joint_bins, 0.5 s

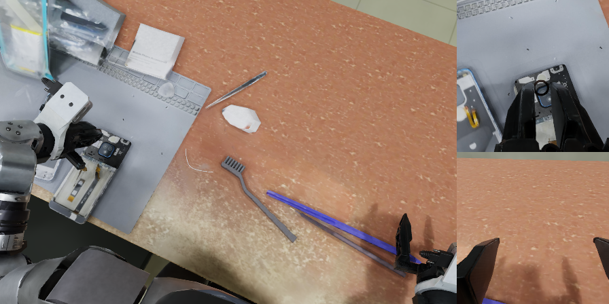R joints 1 -9 -23 -23 5 36 37, 297 -205 89, 90 27 -35, 27 -96 -5, 81. L joints 21 48 43 -14 -12 50 -60, 173 350 71, 56 -16 -82, -25 -97 1, 13. Camera 65 27 731, 27 15 -95, 49 -87 0

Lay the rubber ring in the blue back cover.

128 128 128 128 128 128 128 255 121 135 141 192 133 103 125 20
